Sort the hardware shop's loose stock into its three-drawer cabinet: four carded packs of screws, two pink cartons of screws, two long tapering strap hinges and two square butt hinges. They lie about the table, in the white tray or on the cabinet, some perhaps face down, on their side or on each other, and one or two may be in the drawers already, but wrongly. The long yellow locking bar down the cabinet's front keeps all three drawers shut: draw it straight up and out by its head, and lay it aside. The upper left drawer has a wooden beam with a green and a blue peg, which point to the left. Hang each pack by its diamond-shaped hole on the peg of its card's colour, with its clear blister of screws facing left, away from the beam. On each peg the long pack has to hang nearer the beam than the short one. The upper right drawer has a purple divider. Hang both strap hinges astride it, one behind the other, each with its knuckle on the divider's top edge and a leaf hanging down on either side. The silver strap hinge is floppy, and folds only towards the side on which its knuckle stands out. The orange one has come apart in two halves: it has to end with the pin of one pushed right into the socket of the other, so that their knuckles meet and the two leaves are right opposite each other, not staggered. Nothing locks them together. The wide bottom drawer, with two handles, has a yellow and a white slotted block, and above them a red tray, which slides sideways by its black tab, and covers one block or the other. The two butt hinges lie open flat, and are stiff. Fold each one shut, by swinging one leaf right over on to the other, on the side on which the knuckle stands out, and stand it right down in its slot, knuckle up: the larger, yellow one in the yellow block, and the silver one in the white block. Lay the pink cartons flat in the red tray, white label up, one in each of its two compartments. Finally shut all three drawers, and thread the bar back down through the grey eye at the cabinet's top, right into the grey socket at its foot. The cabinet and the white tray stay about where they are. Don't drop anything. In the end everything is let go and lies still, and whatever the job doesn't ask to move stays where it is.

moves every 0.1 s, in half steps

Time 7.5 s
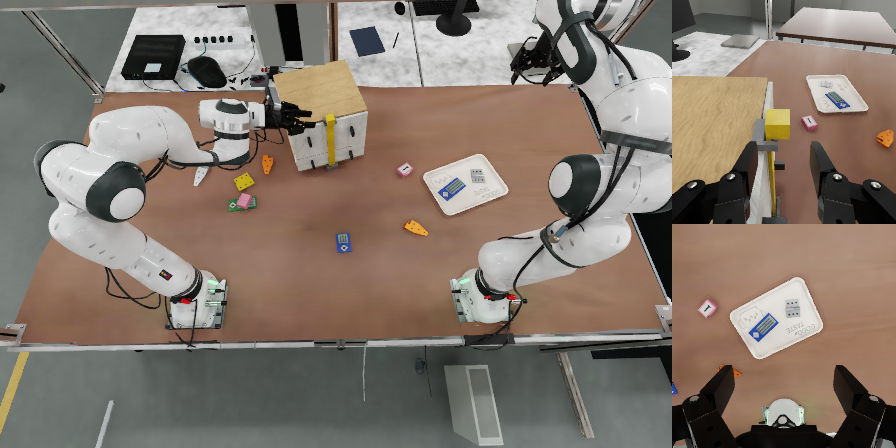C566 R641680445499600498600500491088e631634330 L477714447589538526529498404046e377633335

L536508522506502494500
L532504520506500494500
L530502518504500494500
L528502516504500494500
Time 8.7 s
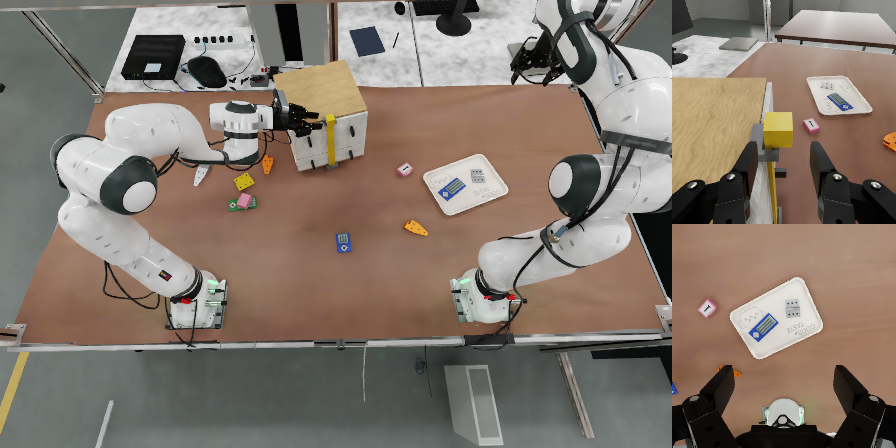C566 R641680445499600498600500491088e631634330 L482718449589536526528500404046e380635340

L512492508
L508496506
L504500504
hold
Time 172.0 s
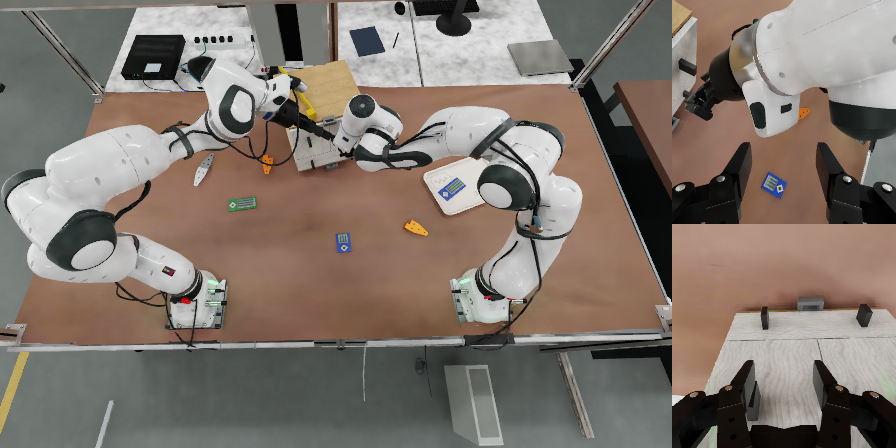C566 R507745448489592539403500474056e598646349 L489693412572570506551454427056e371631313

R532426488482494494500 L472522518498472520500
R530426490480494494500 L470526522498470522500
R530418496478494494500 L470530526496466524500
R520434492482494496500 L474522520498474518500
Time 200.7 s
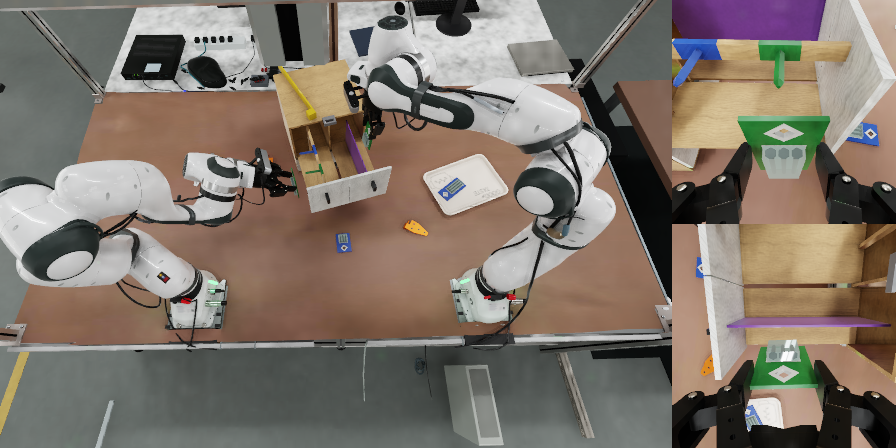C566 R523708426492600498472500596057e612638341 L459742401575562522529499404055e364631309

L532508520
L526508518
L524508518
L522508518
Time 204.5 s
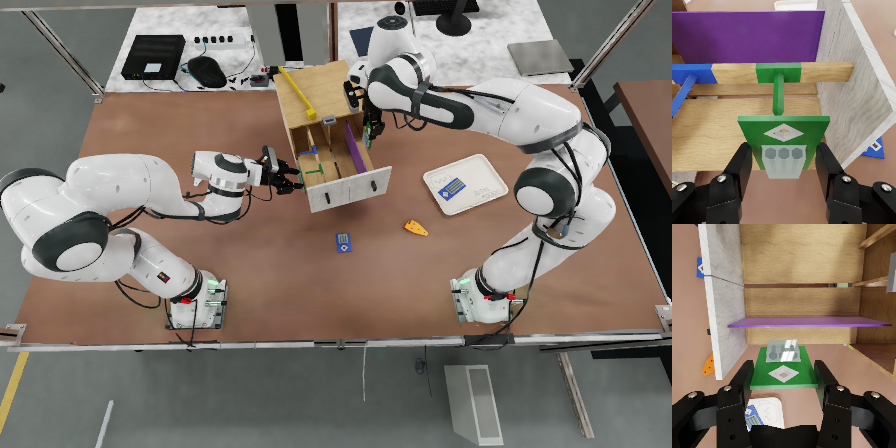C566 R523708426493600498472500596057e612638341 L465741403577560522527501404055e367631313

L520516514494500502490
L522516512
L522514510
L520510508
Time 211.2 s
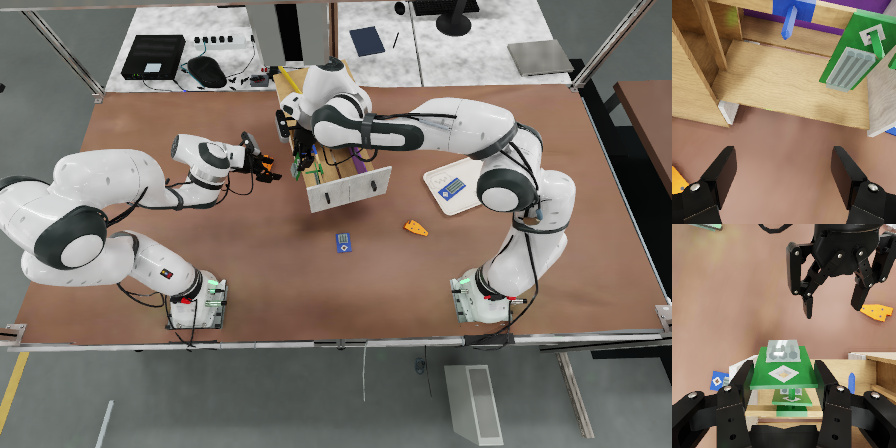C566 R465714400469594490471500596057e592649350 L442744415565572525545490411078e365631311

R450560508504500486490 L416522512494484514500
R460574508506500478490 L406528518492482516500
R466564508504502482490 L424522512494486512500
R470564508504502480490 L422524514492484512500
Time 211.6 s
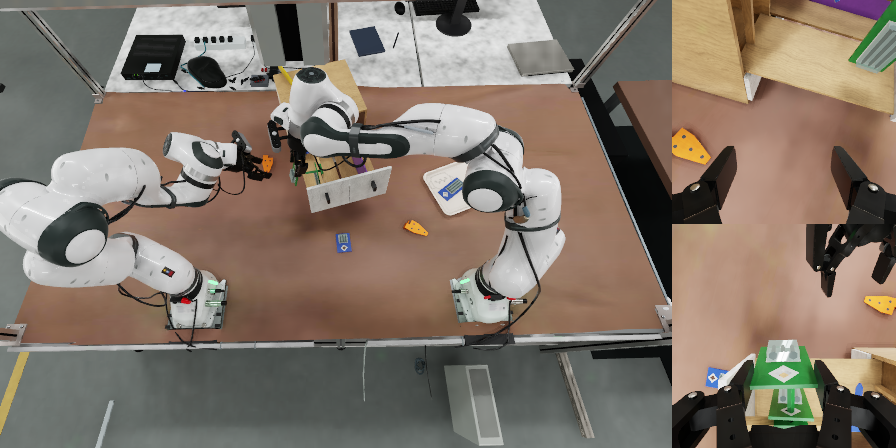C566 R462722400478597493471500596057e586654352 L431748419560576527553489416078e365631312

R478566510506500478490 L420528516492484514500
R486570512508500474490 L410536522490482518500
R482556510506500480490 L426532518492486516500
R486550510506500482490 L424536520490484516500
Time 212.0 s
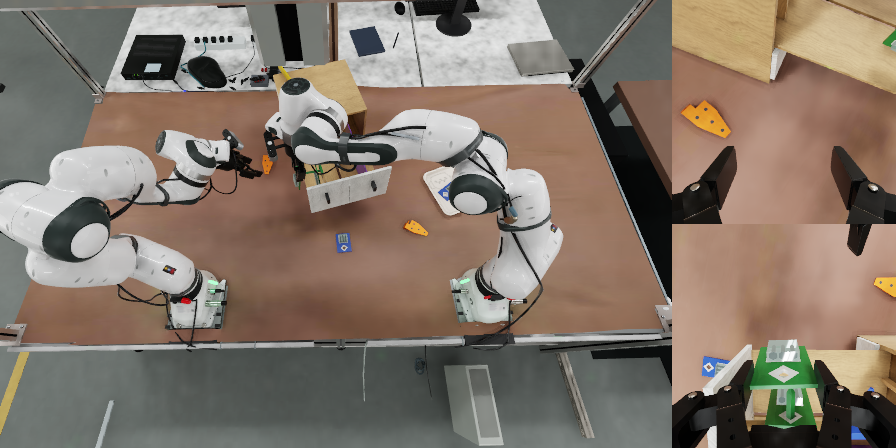C566 R463730401489599496471500596057e580659354 L420751422554580528560488421078e365631313

R494542512506500482490 L422538524490484516500
R504540514506500478490 L412542528488482518500
R500532510506500484490 L430534524492486514500
R490524508504500490490 L428534528492484514500
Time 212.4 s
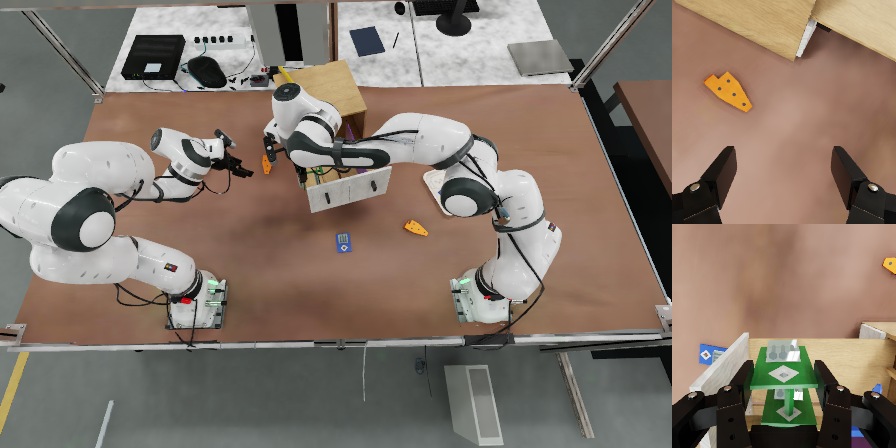C566 R466734402498600499471501596057e577663354 L410756425547584528567487427078e366631316

R484520504 L426534532490484514500
R484516502 L416538538488482516500
R484514502 L432530534492486514500
R484514502 L430532536492486514500
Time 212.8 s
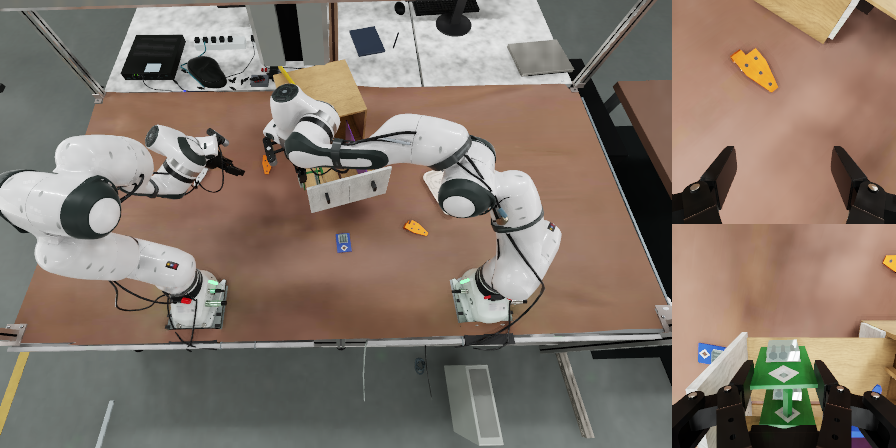C566 R465734402499600499471501596057e576664354 L399761428540587527573487433078e367631321

R484514502 L428534536490484516500
R486512500 L418536538488482518500
R492508502 L434530534492486514500
L432530536492486514500
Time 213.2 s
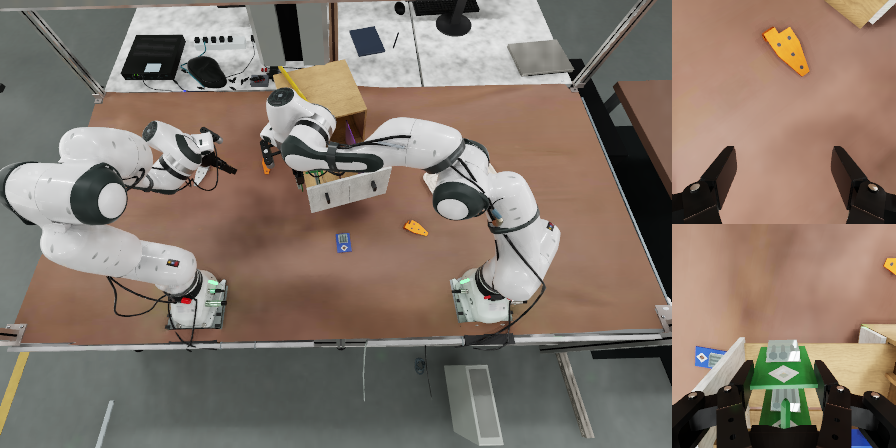C566 R463737402500600500471500596057e573666354 L389765432533591525579488440078e367631327

R502496502 L428534536492484514500
R504494500 L418536540490482516500
R504494498 L434530534492486514500
R504498498 L432530536492486514500
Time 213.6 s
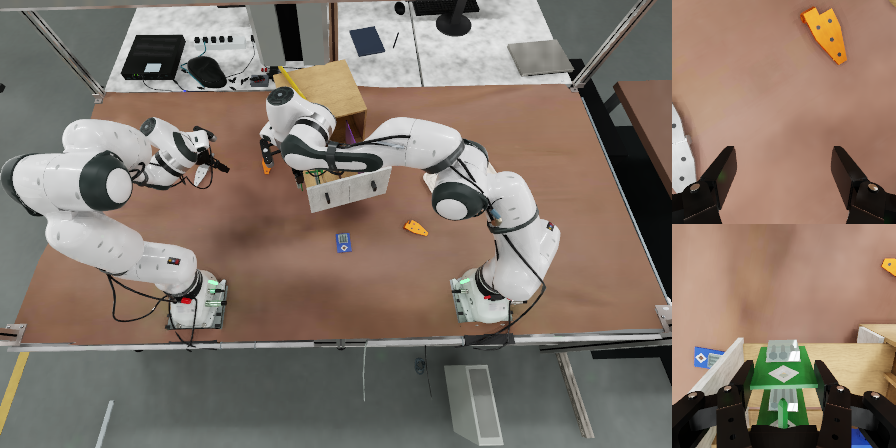C566 R463736403500600500471500596057e573667354 L378770436526594523585489448078e367632334

R506498498 L430532538492484514500
R506498498 L420536540490482516500
R506498498 L436528534492486514500
R506498498 L432530536492486514500
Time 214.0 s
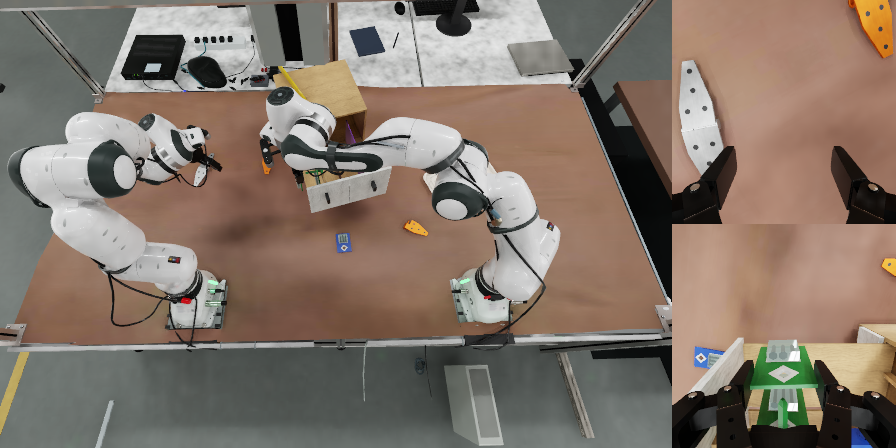C566 R463736403500600500471500596057e573667354 L368775440519596520589491456078e366634341

R506498498 L430532538492486514500
R506498498 L424532540490484514500
R506498498 L436528536492486512500
R504500496 L444526534492488512500
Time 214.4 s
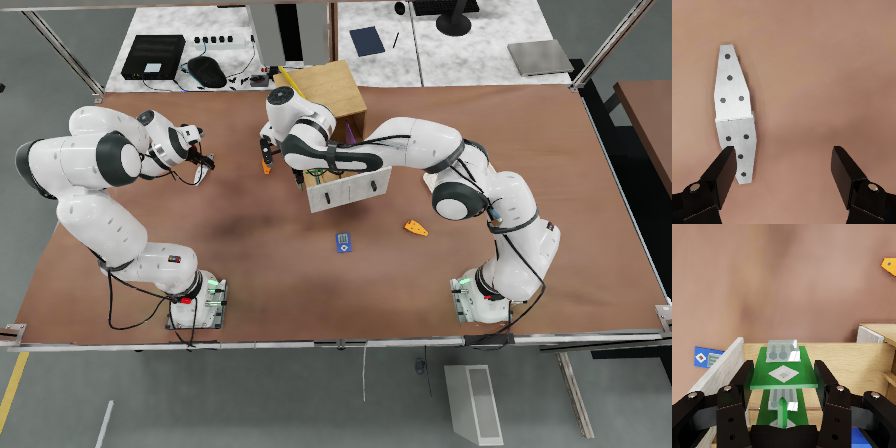C566 R463736403500600500471500596057e573667354 L358779444512598517593494464078e365637348

R504500496 L454522528494490510500
R504502496 L460518524494492508500
R502502496 L466514520494494508500
L470512518494496508500
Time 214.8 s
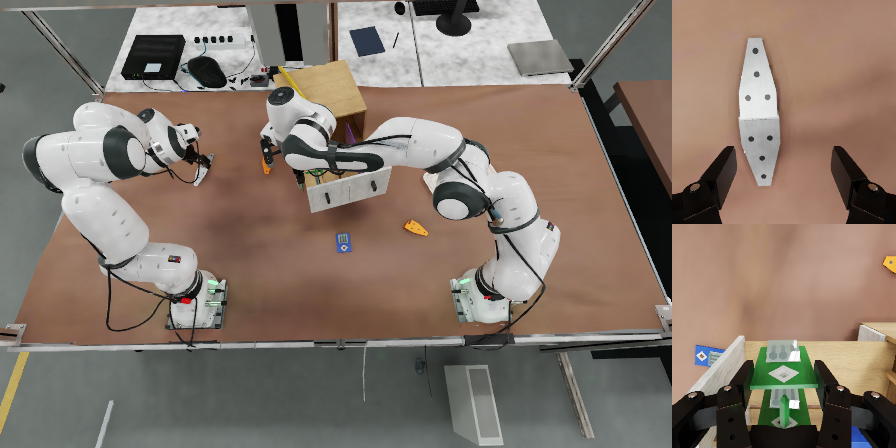C566 R464736403500600500471500596057e574666354 L351782447508599515595497469078e365639353

L476508516494496506500
L482506514496498506500
L484504514496498506500
L484504512496498506500
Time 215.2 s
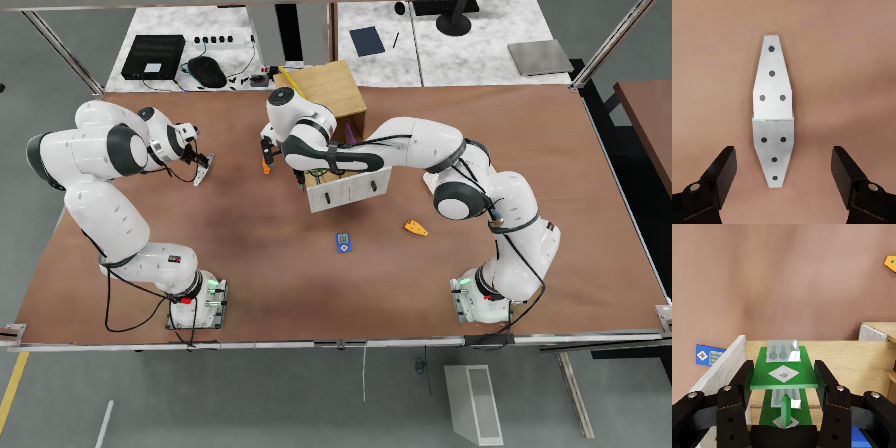C566 R464736402501600500471500596057e574666354 L348784448507599513596498471078e364640356

L484504512496498506500
L488502510
L494500508
L498500506
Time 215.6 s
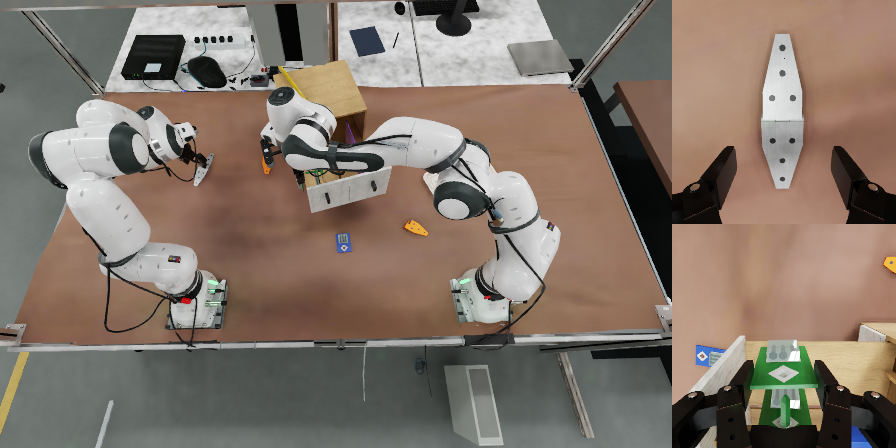C566 R464736403500600500471500596057e574666354 L346784449505599512596498472078e364641357

L502498506
L502496504
L504498504
hold
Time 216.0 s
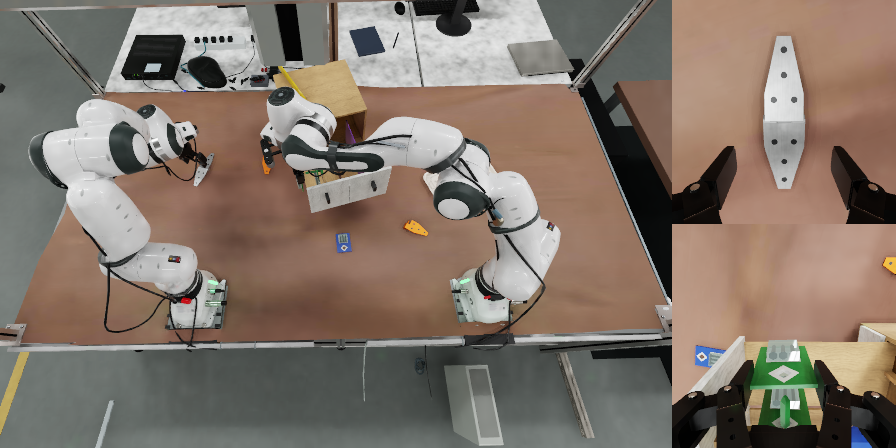C566 R464736403500600500471500596057e574666354 L346784450504599512596499472078e364641357

hold
hold
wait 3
R506500502
R512500504500500496490
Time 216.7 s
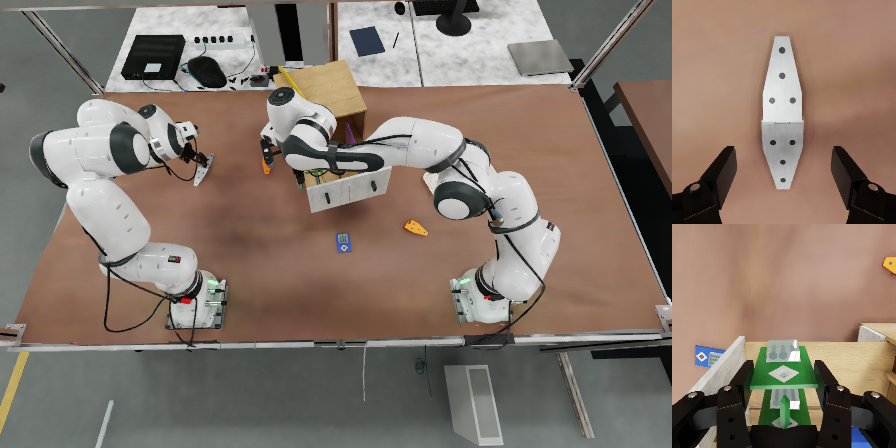C566 R464736403500600500471500596057e574666354 L346784450504599512596499472078e365641357

R514500504
R518498504
R522498504500500492490
R522498504500500492490
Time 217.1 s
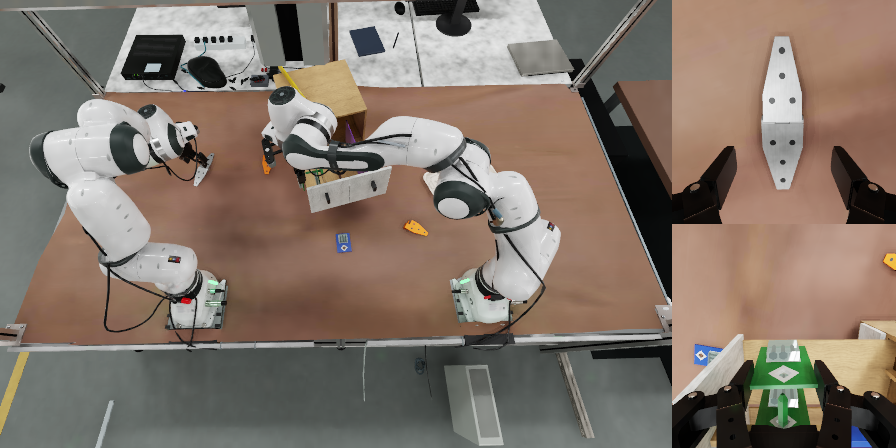C566 R465737403501600500472501596057e574666354 L346784450504599512596499472078e365641357

R520496502502498494490
R516494504
R514494502
R514494502
R514494502
R514494504
R518494506
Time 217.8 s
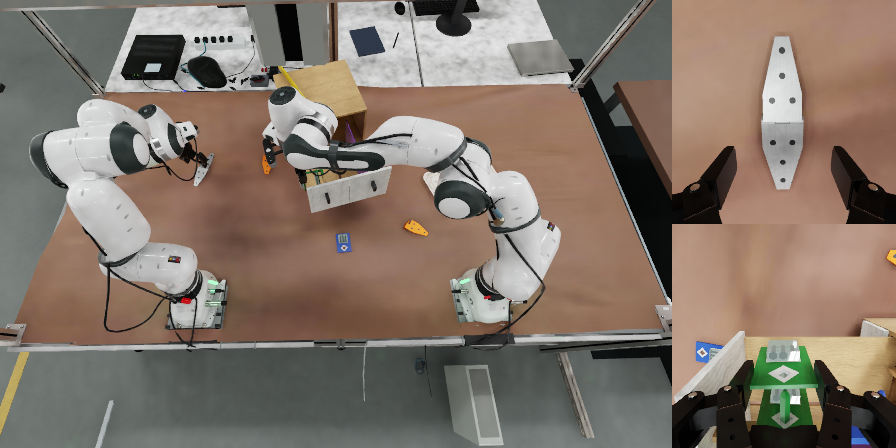C566 R466737403502600499471501596057e574665354 L346784450504599512596499472078e365641357

R522496508
R524498508
R524500508
R524502510
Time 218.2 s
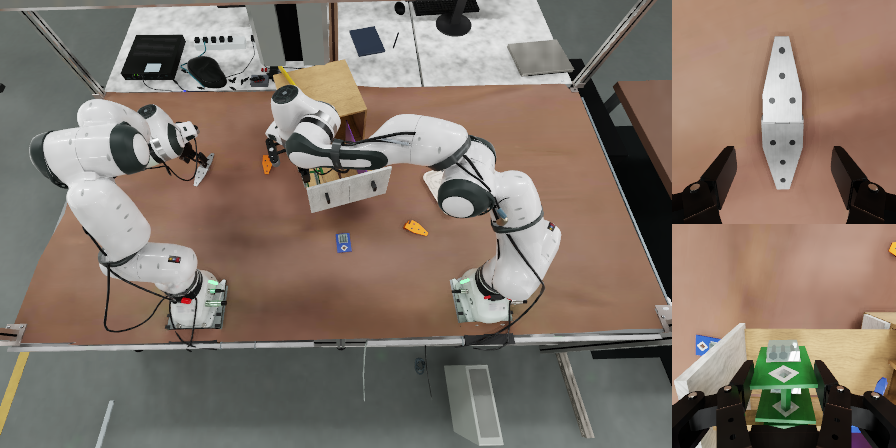C566 R469736404503600500471501596057e576663354 L346784450504599512596499472078e365641357

R520504510
R518506508
R516506506
R516506506
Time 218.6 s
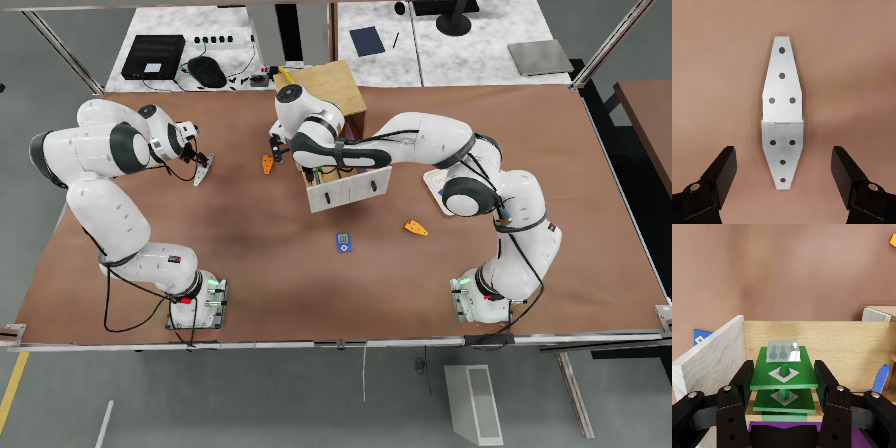C566 R472736405504600500471501596057e578661354 L346784450504599512596499472078e365641357

R512506504
R508506504
R502504502
hold
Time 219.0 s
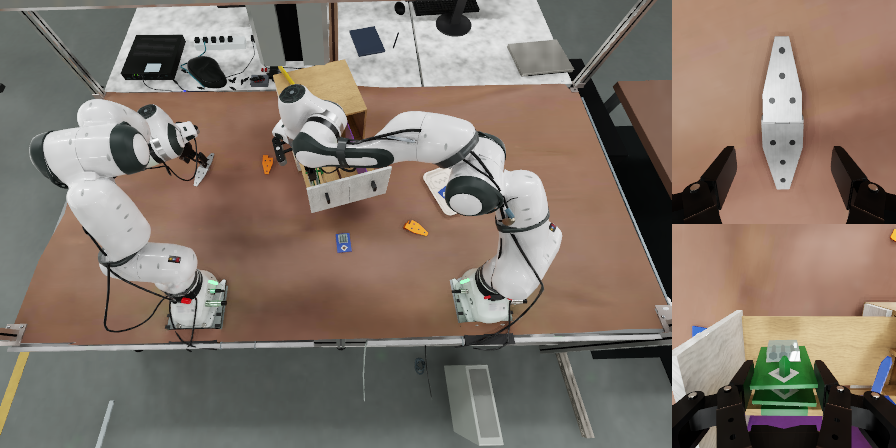C566 R474736406504600501471501596057e579660353 L346784450504599512596499472078e365641357

R496504500
R496504500
R496504500
hold
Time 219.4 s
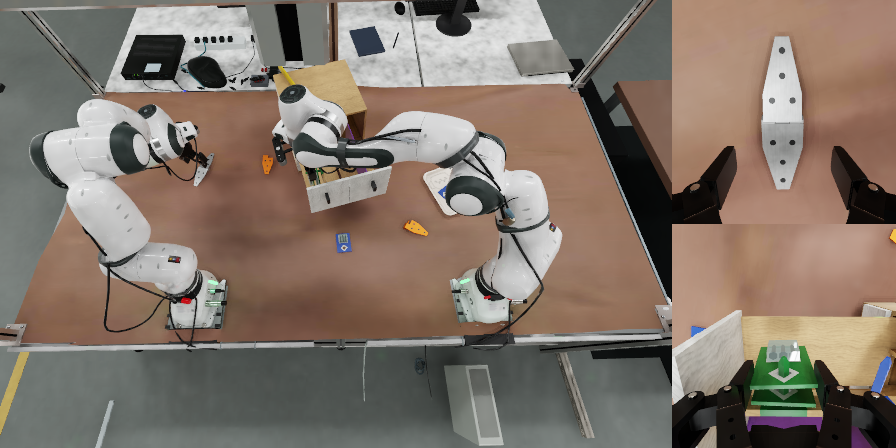C566 R474737406503600501471500596057e580660353 L346784450504599512596499472078e365641357

hold
hold
hold
hold
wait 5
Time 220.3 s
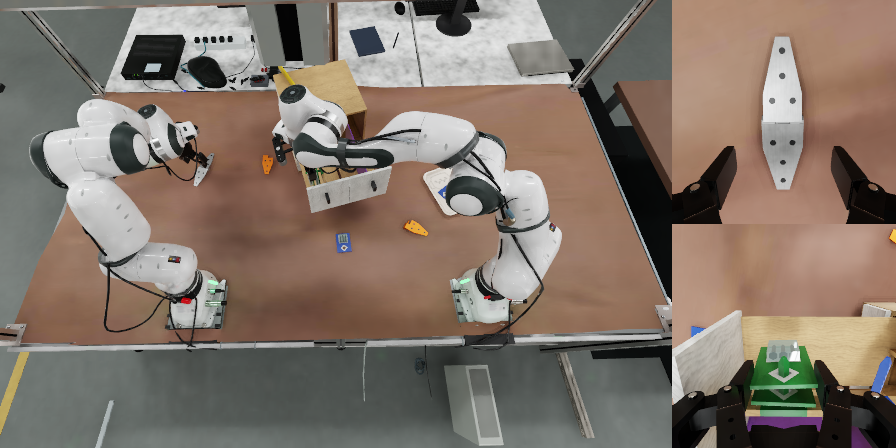C566 R474737406503600501471500596057e580659353 L346784450504599512596499472078e365641357

hold
hold
R498502498498500500514 L498520500
R498502498498500500513 L498542500
R498502498500500500513 L498560500
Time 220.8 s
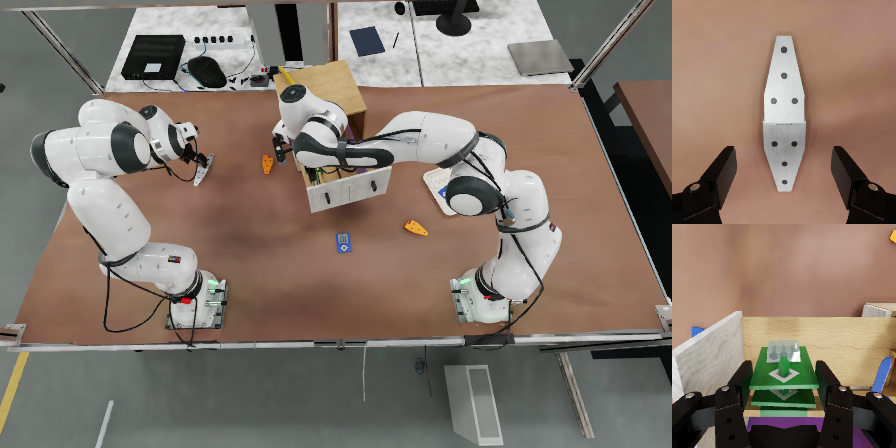C566 R474737406503600500471500596065e580659353 L346786450503599512596500472078e365642359

R498502500500500500511 L500572502
R498468500 L504562502
R498434502 L506546506
R498406502 L504528510502500494500
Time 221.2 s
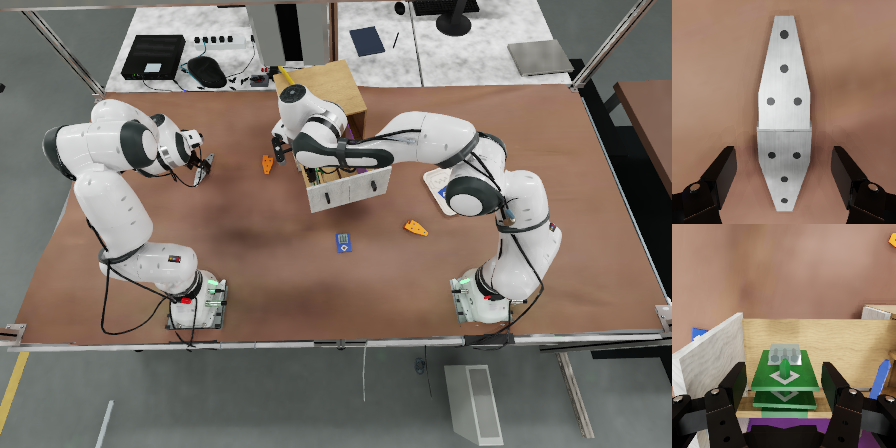C566 R473735405502600501471500596070e580659353 L346795449501599511596502472078e365645365

R500412502 L504514510502500494500
R518410504498500498481 L504510510504500494500
R534414506498498498481 L504514508504502494500
R538430506498498496481 L504514508502502494500
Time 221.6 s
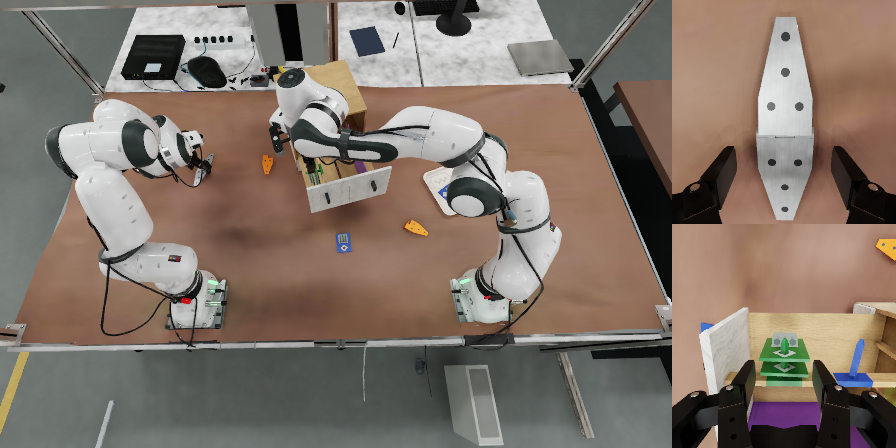C566 R474724406502600501470500595053e580658352 L346796449502599512596502472078e365647366

R560448510 L504512506502502494500
R582468512498498498500 L502508506502500494500
R602482514498496498500 L504504508502500494500
R590490508 L504502506502502494500
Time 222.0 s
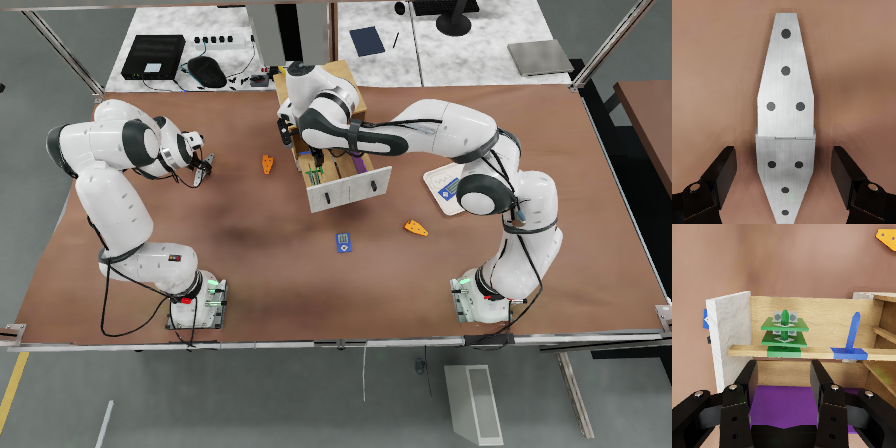C566 R482719408503600500468501595051e586654351 L346797449502599512596501472078e364647367

R596490504 L504502506
R598490502502496500500 L504502506
R608492502 L502504504
R590492500
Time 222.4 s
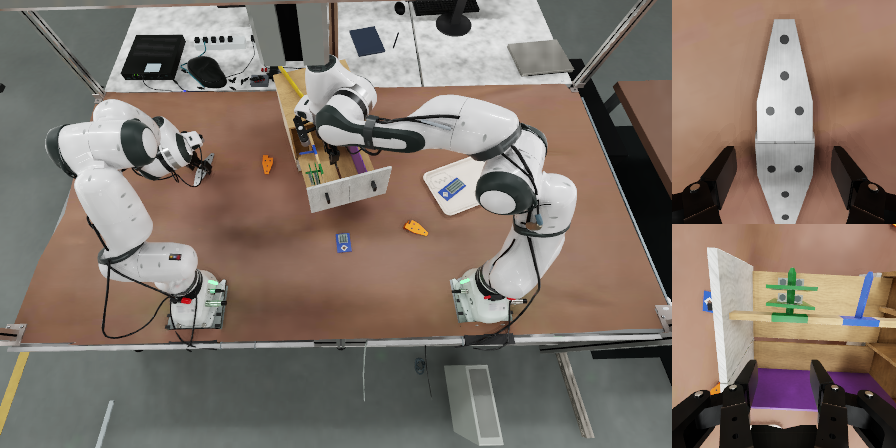C566 R493719410502600500467501594051e594647348 L346798450504599512596499472078e364647367

R596492500500496500500
R596492500
R604492504500494500500
R584492504
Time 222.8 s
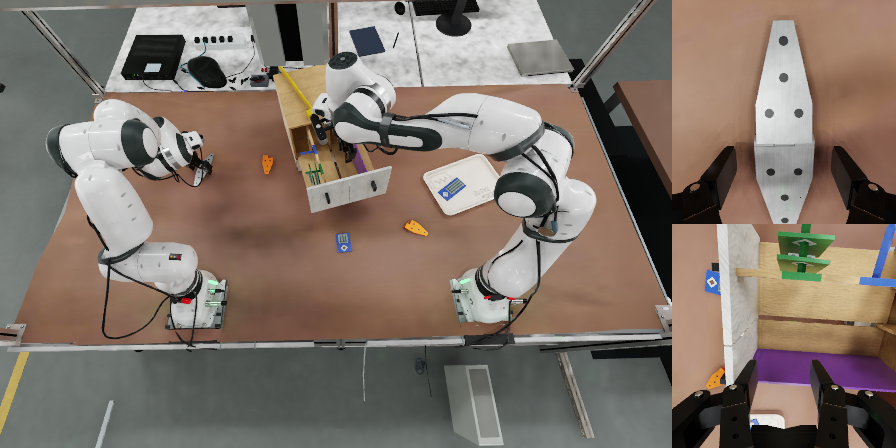C566 R506719412503600499464502593051e602642343 L346798450505599512596499471078e363648367

R588490502502496500500 L500498498500500500477
R590490502502496500500 L500498498500500500477
R600492502502494500500 L500498498500500500478
R582492500 L500498498500500500494
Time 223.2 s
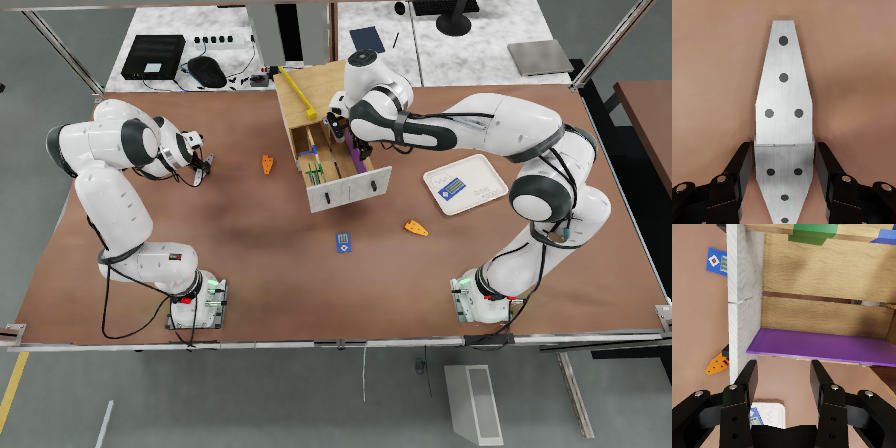C566 R518719414503600499462502593051e608638339 L346798450505599512596499471055e363648367

R586490500 L500498498500500500460
R588490500502494502500 L500498498500500500460
R598490502502494502500 L500498498500500500460
R578490502 L500498498500500500460
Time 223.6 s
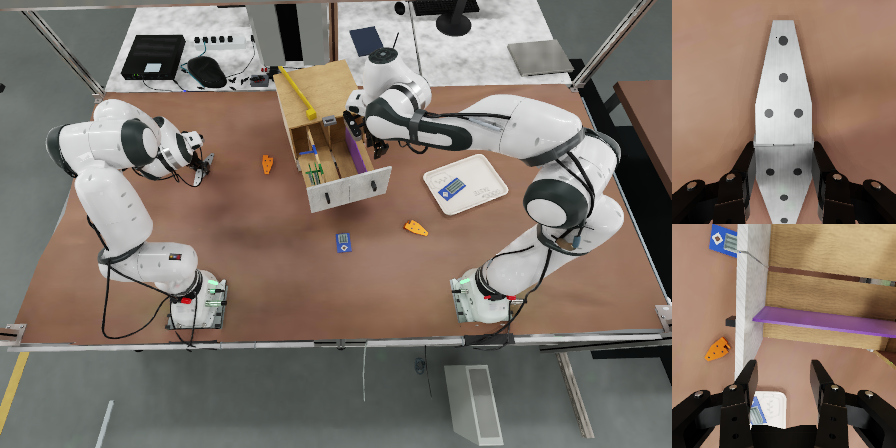C566 R529719415502600499460502592051e614636334 L346798450505599512596499471046e363648367

R582490502502496502500 L500498498500500500460
R584490500502494500500 L500498498500500500460
R594490502502494500500
R576490500
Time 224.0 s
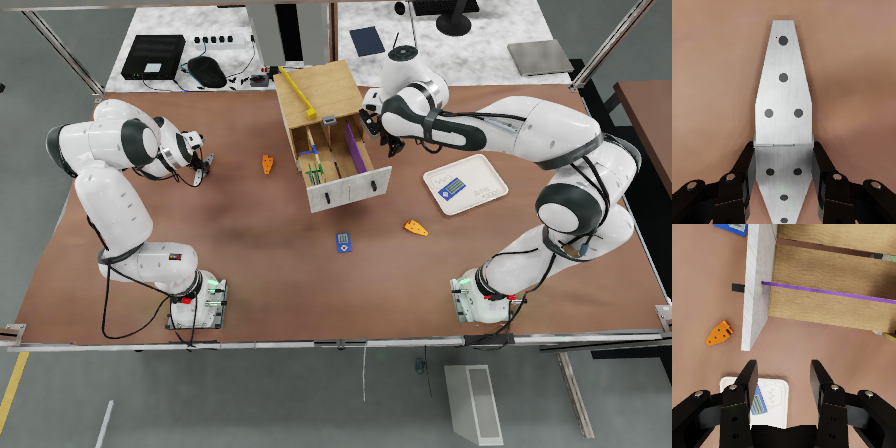C566 R541720417503600499458502591051e619634329 L346798450505599512596499471046e364648367

R580490502502496502500 L500472498
R584490502502494502500 L500444498
R594492504502494502500 L500418498
R574492500 L502424496
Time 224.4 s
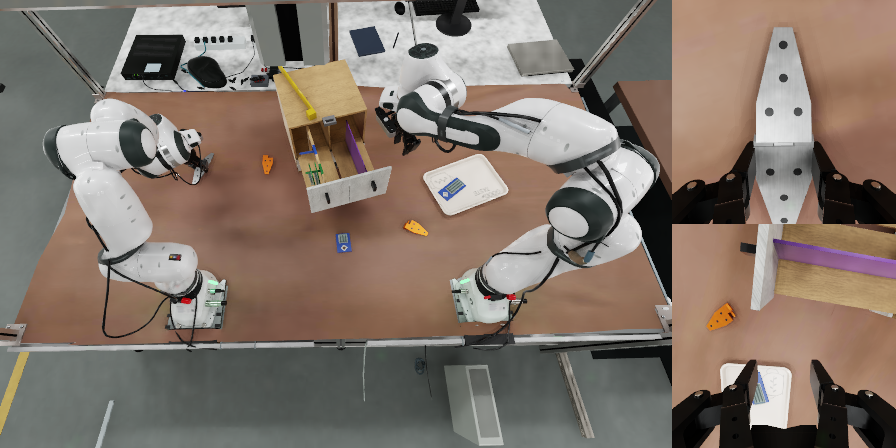C566 R551720419502600499456502590051e623634326 L346795451505599513596499472046e364646366

R574496500504496502500 L502412494
R578500500504494500500 L500410488
R584504502504492500500 L500408484
R592508504502492500500 L506400482
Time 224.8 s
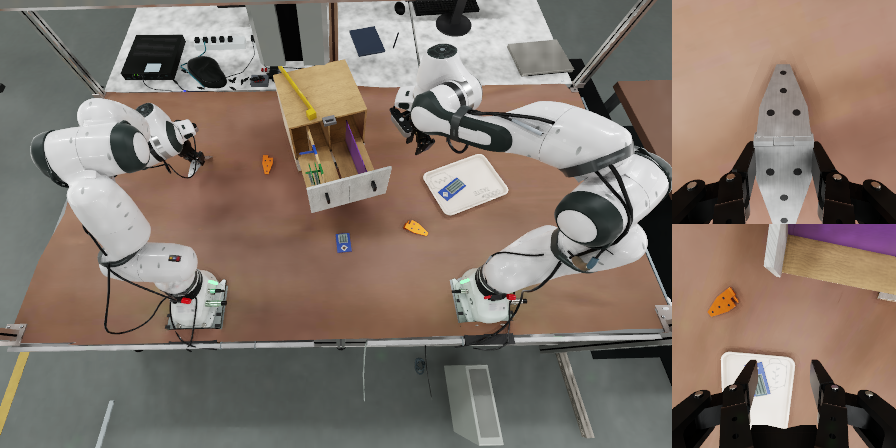C566 R564721420501600499454502589051e627633321 L346782452506599513595498470046e364641357

R594512506504494500500 L514394480498500502490
R592514506504494500500 L518390478
R568508502504494498500 L514416478
R564512500504494498500 L522420476502502502490
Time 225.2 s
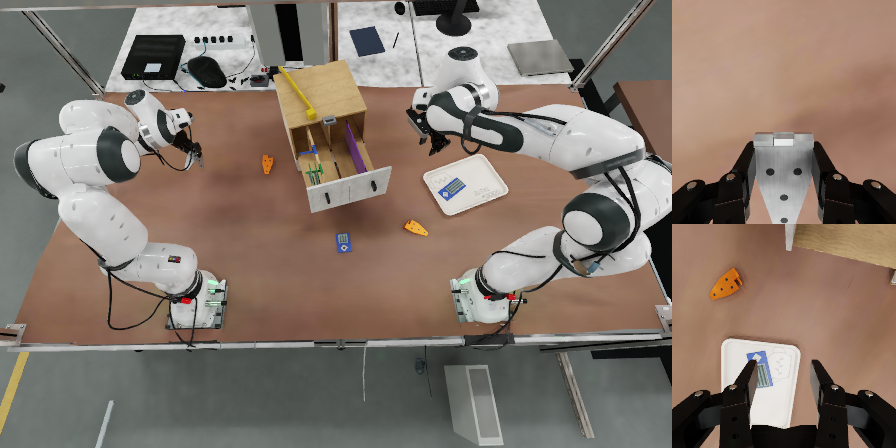C566 R575725422500600498452501588051e631633319 L349768452508599514595496469046e364637348

R564516502504494496500 L530422474502506502490
R574522506504492496500 L540418472502508502490
R566518506506494496500 L534430474502508502490
R568522506506494496500 L536424474504508502490
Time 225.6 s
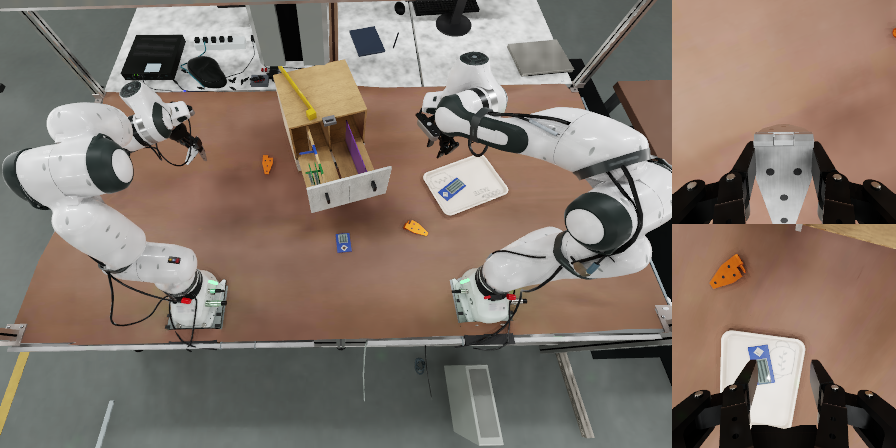C566 R582729422498600497450501587051e632633318 L354760452511598515593495465046e364634341

R568526506506494494500 L538422472504508502490
R574532506506492494500 L544416472504510502490
R564524504506492494500 L536430474502508502490
R564530506506492494500 L536426474504508502490
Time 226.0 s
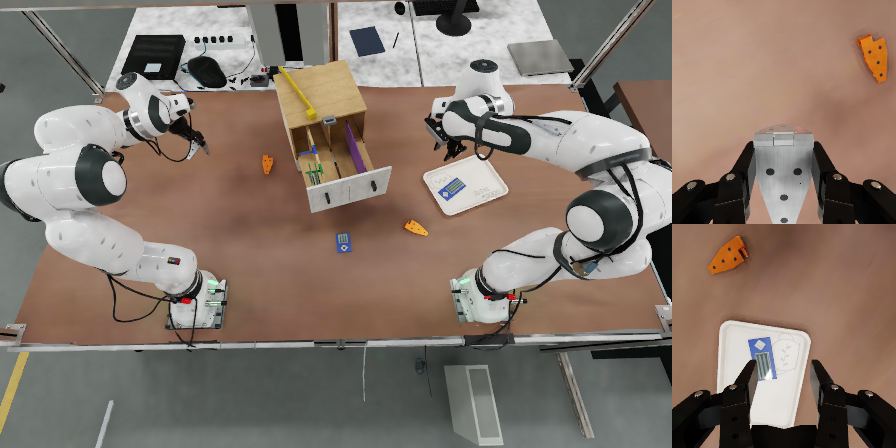C566 R591736423497600498448501586051e633633318 L362748450515597517591493459046e364632332

R564536506506492492500 L536424474504508504490
R568544506506492492500 L540418474504510502490
R556534506504492492500 L532430476504508504490
R556542506504492494500 L532426478504508504490
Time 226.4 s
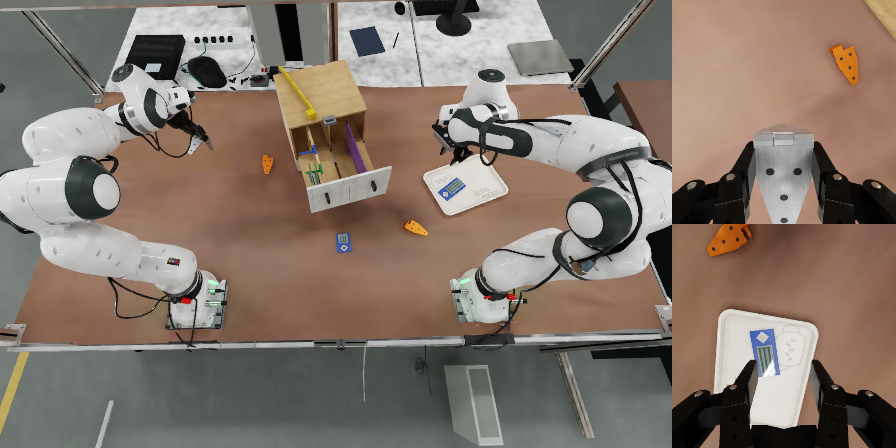C566 R598743424497600499447500585051e634633318 L369738449518597518589492454046e363631325

R556550510504492494500 L534424480504508504490
R560564514504490492500 L540418482504510502490
R552554514502492492500 L530432486504508504490
R552560516500492490500 L534430486504508502490
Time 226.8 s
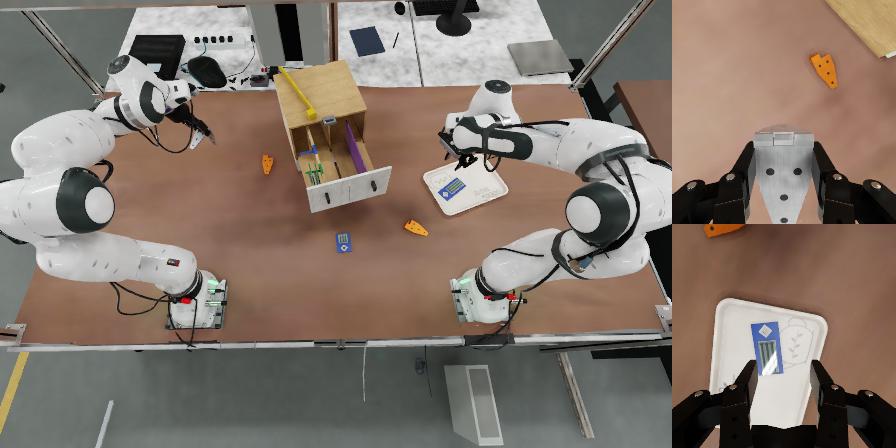C566 R605752424496600500445498583051e634633319 L375728447521596520586492449046e363631318

R552566518500492492500 L538430486504508502490
R556576520500490492500 L548426486504510502490
R548560518500490492500 L538440488504508502490
R548564516500490492500 L544442488504508500490
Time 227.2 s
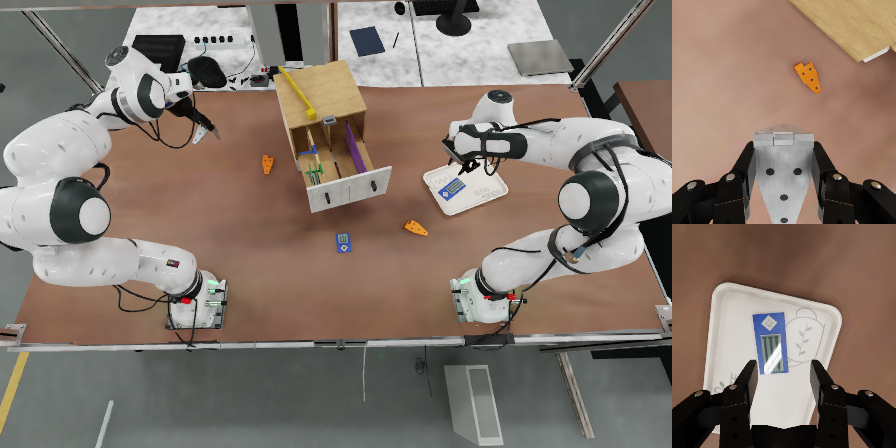C566 R611762425497600500443499582051e632633325 L382720446523595521583492444046e362631314

R548566518500490492500 L548442488504506500490
R552576518500490494500 L558438486504508498490
R544560514500492494500 L548448488504506498490
R544566514500492494500 L554450488504506496490
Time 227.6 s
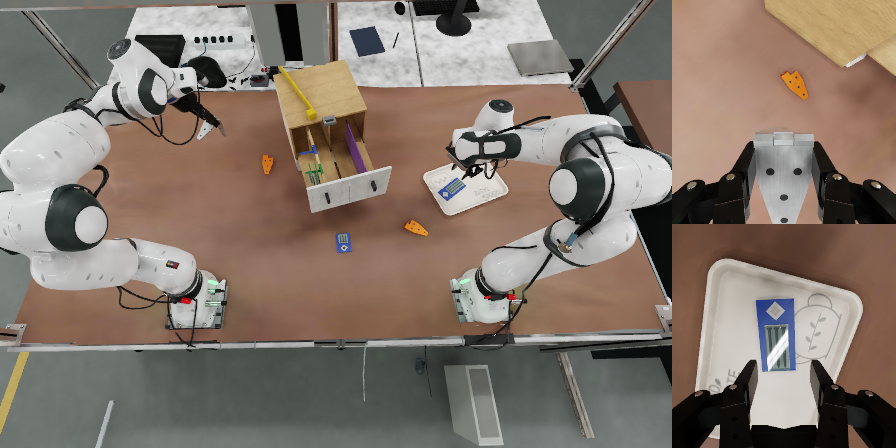C566 R618771426498600500441499580051e631634332 L390713445525594522579493439046e362631312

R542568516500492496500 L560452486504506496490
R546578516500492498500 L570450484504506494490
R536562514498494498500 L556458486502504496490
R524542512498494498500 L560460486502504496490
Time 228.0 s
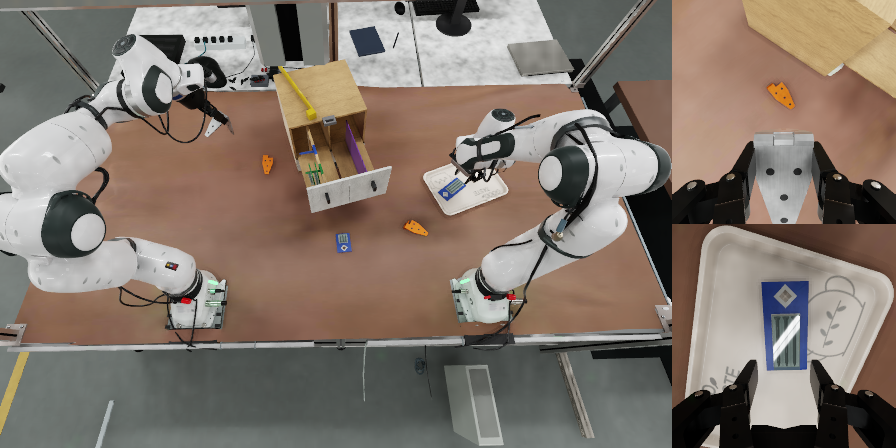C566 R624781426499600500439499579051e629636339 L399709443528593522575493434046e362631310

R508520512 L568460486504506494490
R498504514 L578460484504506494490
R496496514 L588462482504508494490
R496496514 L592466484506508494490
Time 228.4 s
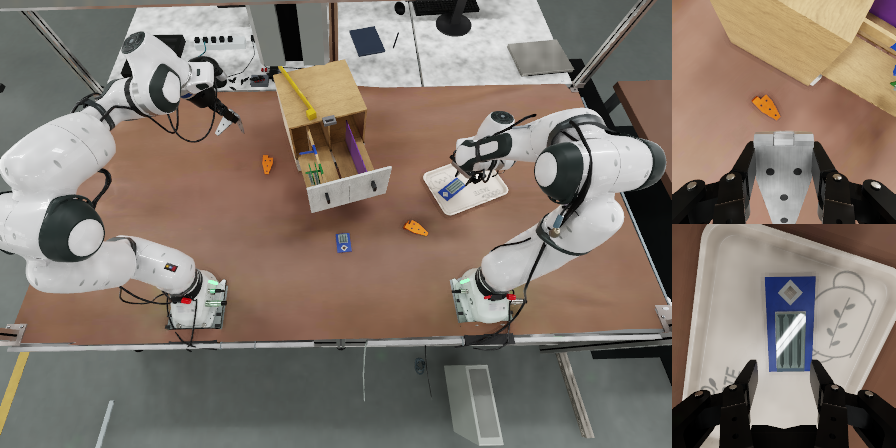C566 R625783427499600500438499579051e628636341 L411705441532592522570492429046e362631309

R496496514 L594470484506508494490
R496498510 L594476488506506494490
R498500506 L596480490506506494490
L596484492506504492490
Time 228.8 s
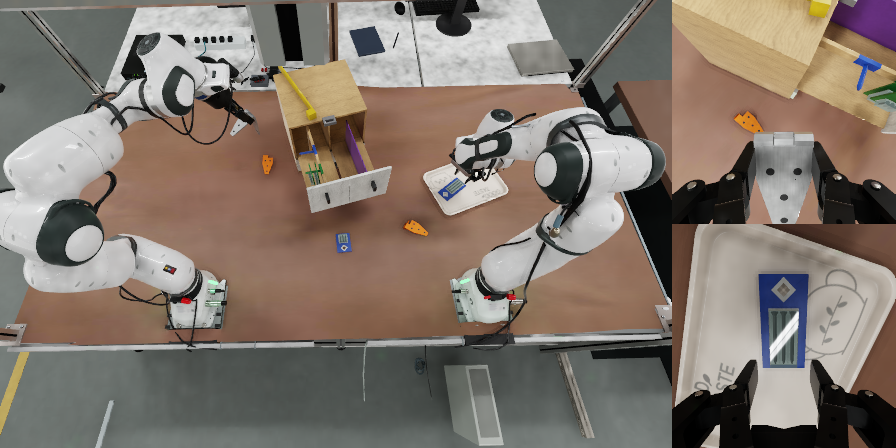C566 R624782428499600501437499578051e628636342 L425702437537590522564492424046e362631309

R502504498 L574488498506500494490
R502504498 L574492500504500494490
L580498502504502494490
L592500502504504494490
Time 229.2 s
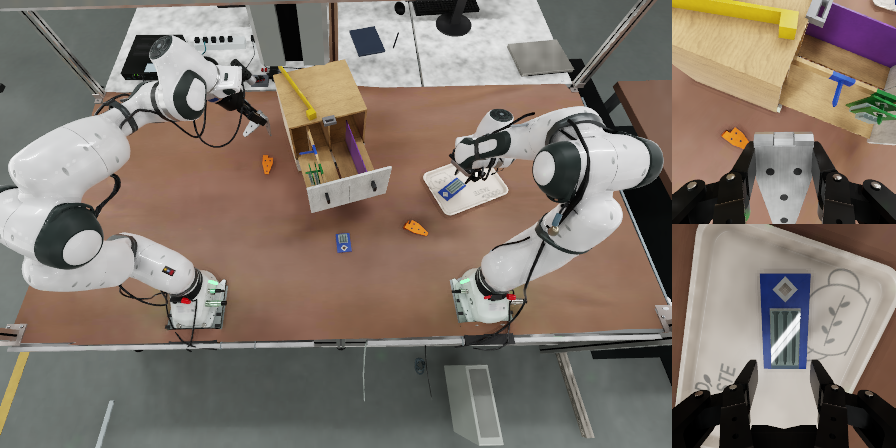C566 R624783428500600500437500578051e627636342 L437701435540589523560493420046e363631309

L578502506
L582502506504502496490
L588500508504502494490
L600498508504504494490
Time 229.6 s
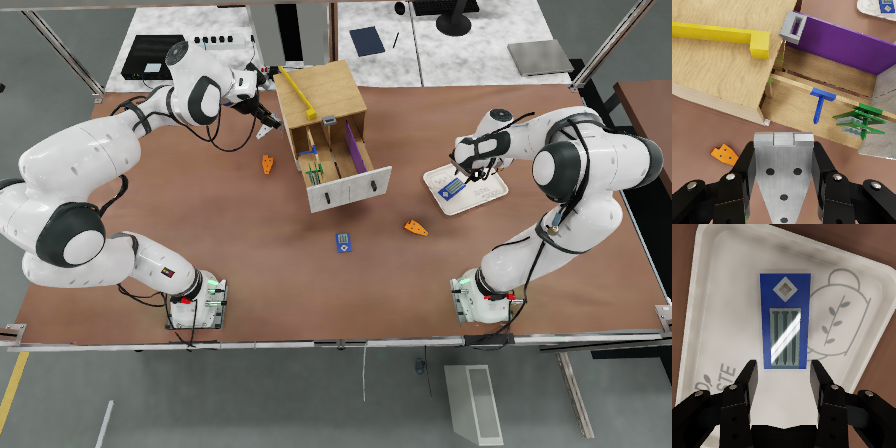C566 R624783428500600500437500578051e627637343 L448701433543587523556494417046e364631312

L584498508502502494490
L586498510502502494490
L590498510504502494490
L600498508504504494490
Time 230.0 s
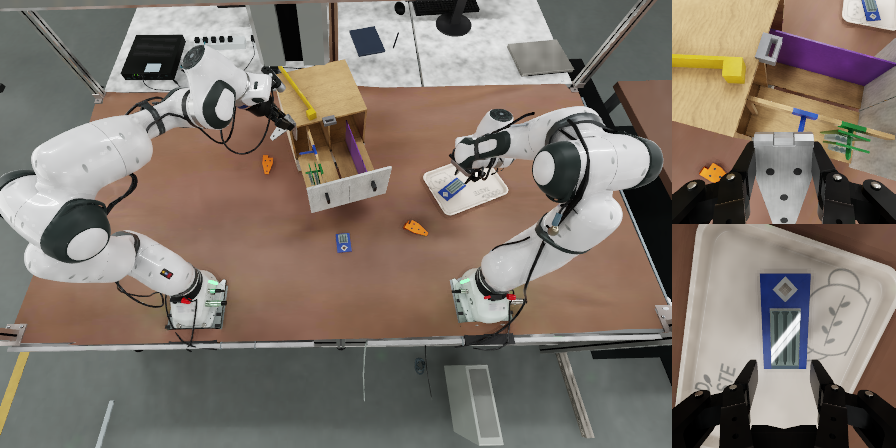C566 R624783428500600500437500578051e627637343 L459702431546586522551495414046e367631315

L586498508502504494490
L590500508502504494490
L594500508504504494490
L604502506504506492490
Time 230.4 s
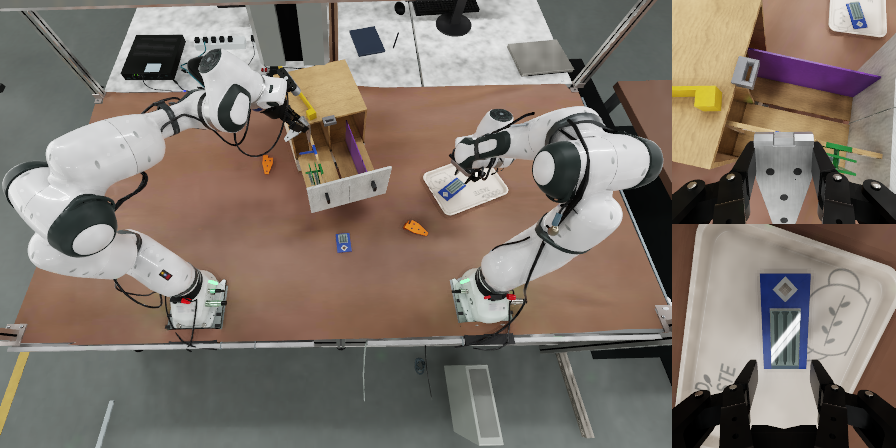C566 R624783428500600500437500578051e627637343 L471702429549584522547495412046e370631319

L588502508504504494490
L590504508504504494490
L594504508504506492490
L604504506504506492490
